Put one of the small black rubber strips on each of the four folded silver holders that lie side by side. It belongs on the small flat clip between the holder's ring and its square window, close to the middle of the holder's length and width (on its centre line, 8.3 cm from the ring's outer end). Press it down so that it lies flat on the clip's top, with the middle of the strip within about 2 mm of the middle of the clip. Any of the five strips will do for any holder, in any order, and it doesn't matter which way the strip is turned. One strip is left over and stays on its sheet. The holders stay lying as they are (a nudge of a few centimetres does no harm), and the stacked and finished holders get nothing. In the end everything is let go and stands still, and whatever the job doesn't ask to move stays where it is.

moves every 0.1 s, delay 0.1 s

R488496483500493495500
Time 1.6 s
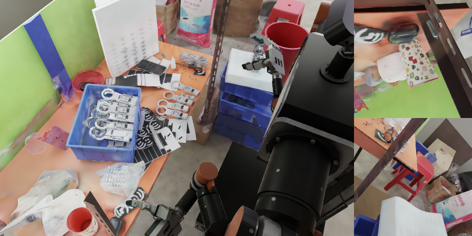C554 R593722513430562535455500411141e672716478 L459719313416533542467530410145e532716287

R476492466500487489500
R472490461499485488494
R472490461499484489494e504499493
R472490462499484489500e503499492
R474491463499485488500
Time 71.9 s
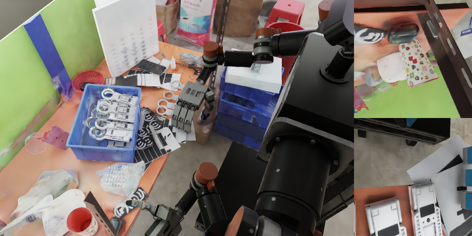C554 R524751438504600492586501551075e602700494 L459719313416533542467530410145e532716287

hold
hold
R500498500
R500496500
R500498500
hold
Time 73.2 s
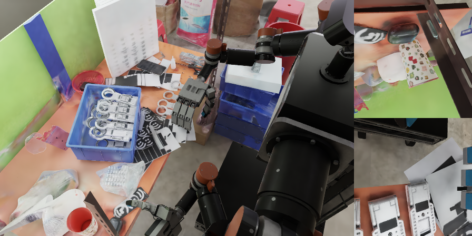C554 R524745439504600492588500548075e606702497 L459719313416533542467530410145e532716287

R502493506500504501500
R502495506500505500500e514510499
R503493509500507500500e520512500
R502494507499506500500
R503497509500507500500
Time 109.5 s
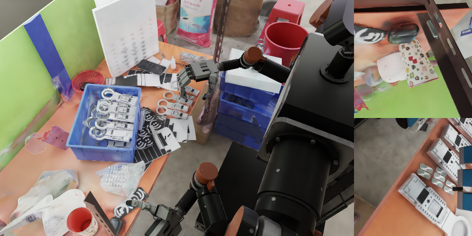C554 R525744473498599484593496463068e643720477 L459719313416533542467530410145e532716287

R500501506500505500500
R500501504500503500500
R500501503500503500500
R499501505500503500500
R500502504500503500500
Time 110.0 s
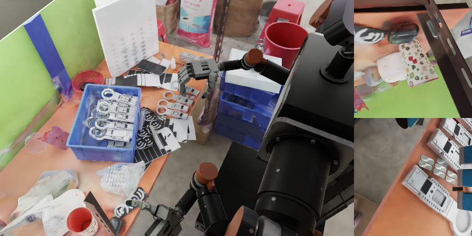C554 R525745476497599484590496457068e644720473 L459719313416533542467530410145e532716287

R500502504
R500501503499502500500
R500501503
R500501502500502500500
R500501503
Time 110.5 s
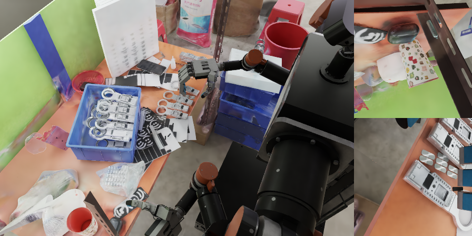C554 R525745478496599484588496453068e644720472 L459719313416533542467530410145e532716287

R500501502500502500500
R500502502
R500501501
R500501502500501500500
R499501502
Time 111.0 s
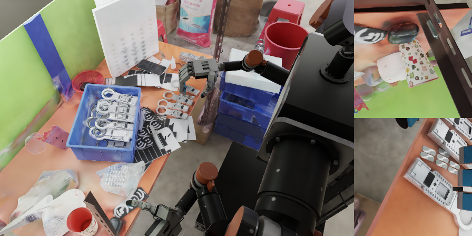C554 R525746479495599484587496451068e644720471 L459719313416533542467530410145e532716287

R500501502500502499500
R500501502e499499494
R500501501
R500501502500501500500
hold
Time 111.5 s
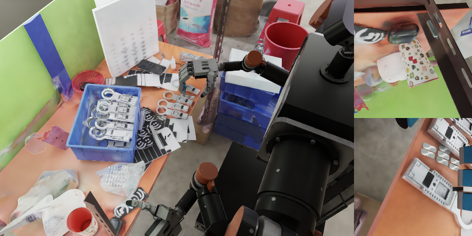C554 R525746480496599485586496449068e644720470 L459719313416533542467530410145e532716287

R500501501
R500502501500501500500
hold
hold
hold
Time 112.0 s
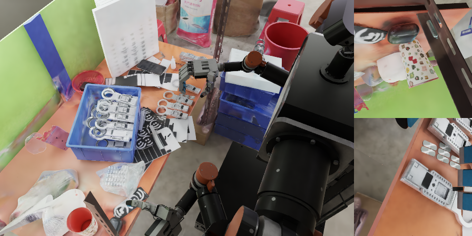C554 R525747480496599485585496448068e644720469 L459719313416533542467530410145e532716287

hold
R501500502
R502500503
R502500503
hold
R501500501
R501500501
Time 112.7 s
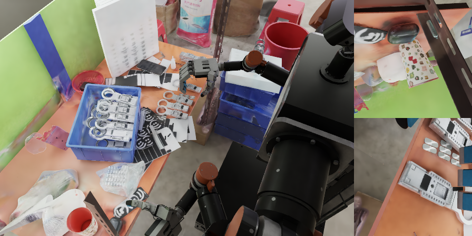C554 R525747481496599485585496448068e644720470 L459719313416533542467530410145e532716287

R502500502
R502500502
R501501502
R501501502
hold
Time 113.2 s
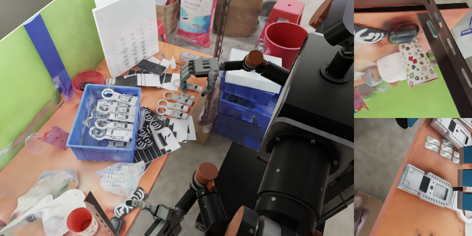C554 R526747482496599484585496448068e645720471 L459719313416533542467530410145e532716287

R501500501
R502501501
R502501502
R501501502
hold
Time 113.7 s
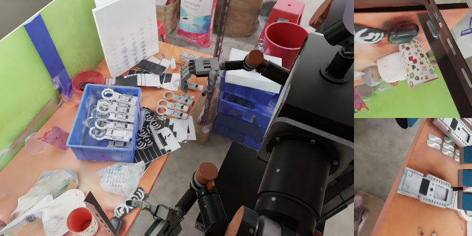C554 R527747483496599484585496448068e646720471 L459719313416533542467530410145e532716287

R500501500
hold
hold
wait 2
R500499500
R500497500
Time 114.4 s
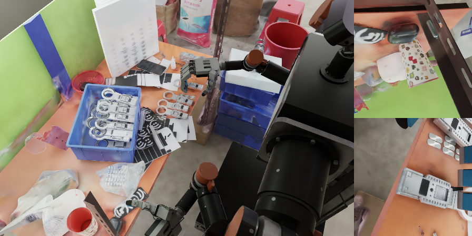C554 R527747483496599485585496448068e646720471 L459719313416533542467530410145e532716287

R500495500
R500494500
R500494500
R500494500
R500495500
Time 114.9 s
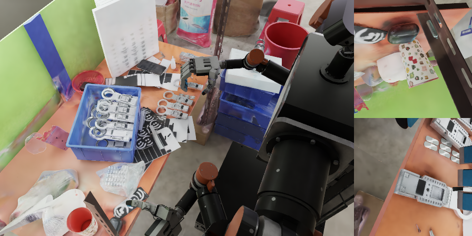C554 R527745483496599485585496448068e645720470 L459719313416533542467530410145e532716287

R500496500
R500498500
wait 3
R500501500
R500503500
R500503500
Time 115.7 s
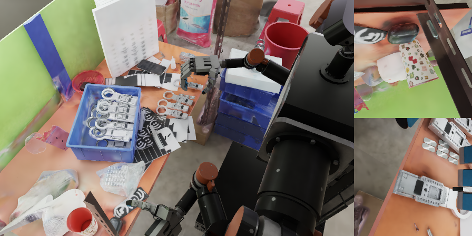C554 R527744483496599485585496448068e645720470 L459719313416533542467530410145e532716287

R500503500
R500503500
R500502500
R500502500
R500503500
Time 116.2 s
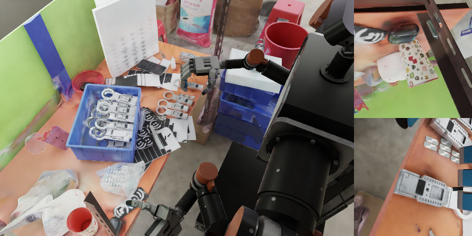C554 R527745483496599484585496448068e645720471 L459719313416533542467530410145e532716287

R500503500
R501502500
R501502500
R500502500
R501501501
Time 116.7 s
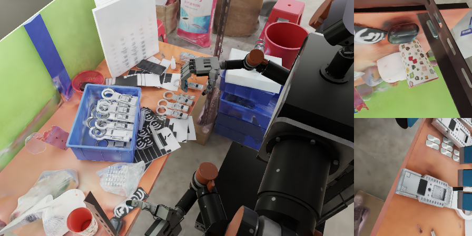C554 R527746483496599484585496448068e646720471 L459719313416533542467530410145e532716287

R502500502
R502500502
hold
hold
hold
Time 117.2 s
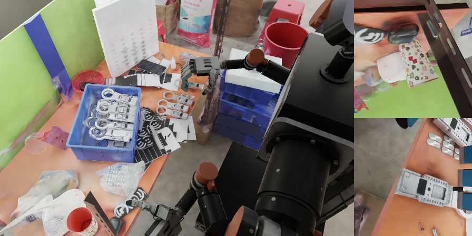C554 R527746484496599485585496448068e646720471 L459719313416533542467530410145e532716287

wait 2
R500498500
R500496500
R500493500
R500492500
R500492500
R500492500
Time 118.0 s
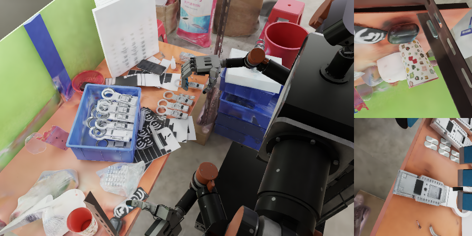C554 R528743484496599484585495448068e646720471 L459719313416533542467530410145e532716287

R501494502
R503497503
R503498503
R503499502
R503500502
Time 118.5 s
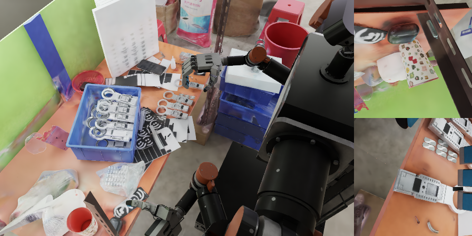C554 R529741485496599485585496448068e646720471 L459719313416533542467530410145e532716287

R503500502
R503500502
R502500502
R501501501
R501501501
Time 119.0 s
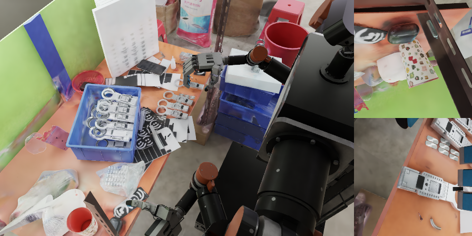C554 R530741485496599485585496448068e647720471 L459719313416533542467530410145e532716287

R501502501
R501502501
hold
R501502500
R500503500
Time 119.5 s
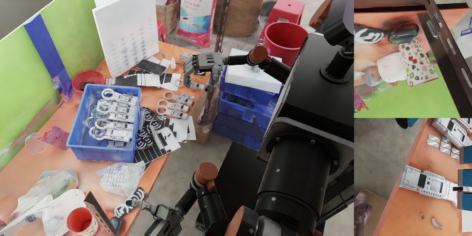C554 R530742486496599485585496448068e648720472 L459719313416533542467530410145e532716287

R500503500
R500502500
R500502500e499500496
R500502500e499500496
hold
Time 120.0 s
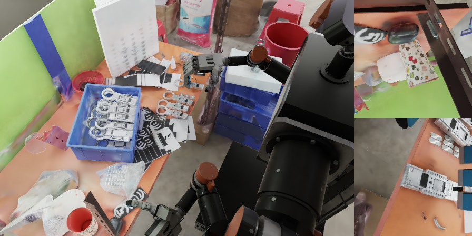C554 R530743486496599485585496448068e648720472 L459719313416533542467530410145e532716287

hold
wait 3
R500501500
R500502500
R500502500
hold
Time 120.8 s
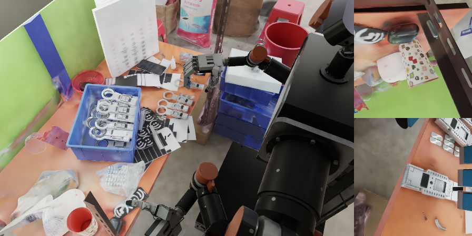C554 R530744486496599485585496448068e648720471 L459719313416533542467530410145e532716287

hold
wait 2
R500502500
R500502500
R500502499
hold
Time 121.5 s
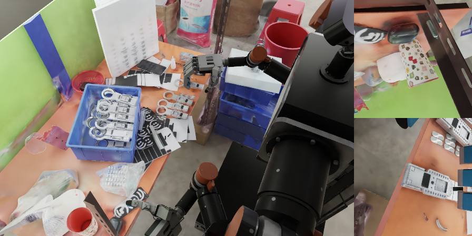C554 R530745486496599485585496448068e648720472 L459719313416533542467530410145e532716287

hold
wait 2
R500501500
R500502500
hold
hold
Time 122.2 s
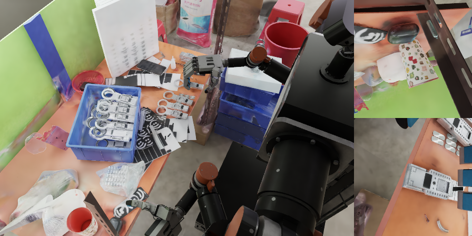C554 R530745486496599485585496448068e648720472 L459719313416533542467530410145e532716287

hold
hold
hold
R500501500
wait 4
R500502501
R500502501
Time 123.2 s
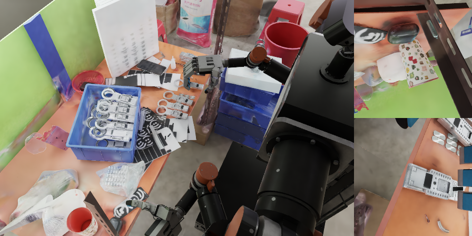C554 R530746486496599485585496448068e648720472 L459719313416533542467530410145e532716287

hold
hold
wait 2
R499501500
R499502500
hold
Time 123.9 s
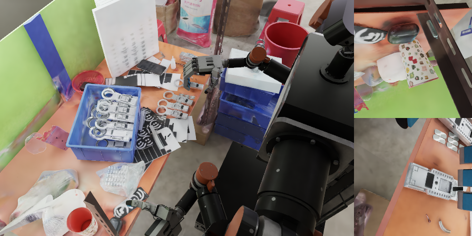C554 R530746486496599485585496448068e648720472 L459719313416533542467530410145e532716287

hold
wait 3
R500502500
R500503500
hold
hold
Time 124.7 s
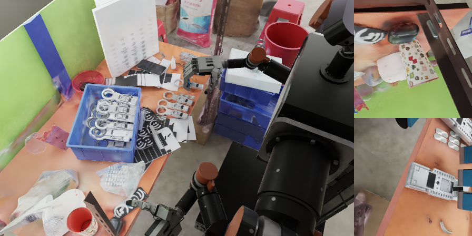C554 R530747486496599485585496448068e648720473 L459719313416533542467530410145e532716287

hold
hold
hold
R500501500
R500502500
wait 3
